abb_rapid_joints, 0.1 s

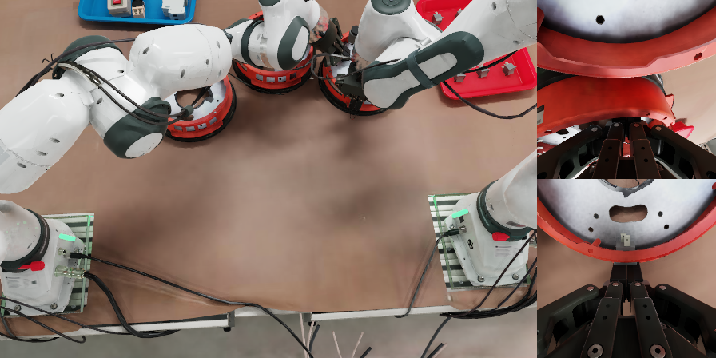R joints 37 1 4 -153 -1 153 62, 310 -247 64, 0 0 -100, -34 -94 0, 0. L joints -62 64 8 -62 -41 155 -107, 470 -240 50, 13 -55 -83, 96 -13 24, 0. Camera -249 8 1085, 34 -2 -94, -7 -100 0
T_ROB_R: MoveAbsJ [36.9,1.0,4.2,-152.9,-0.8,153.2,62.5], vmax, fine, tool0;
T_ROB_R: g_MoveTo 0.2;
T_ROB_L: MoveAbsJ [-62.0,63.7,7.7,-62.4,-40.9,155.4,-106.7], vmax, fine, tool0;
T_ROB_L: g_MoveTo 0.3;

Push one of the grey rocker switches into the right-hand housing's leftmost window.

T_ROB_R: MoveAbsJ [37.4,-0.2,4.8,-153.9,-0.6,153.3,63.8], vmax, fine, tool0;
T_ROB_R: g_MoveTo 38.1;
T_ROB_L: MoveAbsJ [-62.0,64.0,7.7,-64.1,-40.6,154.4,-106.4], vmax, fine, tool0;
T_ROB_L: g_MoveTo 0.1;
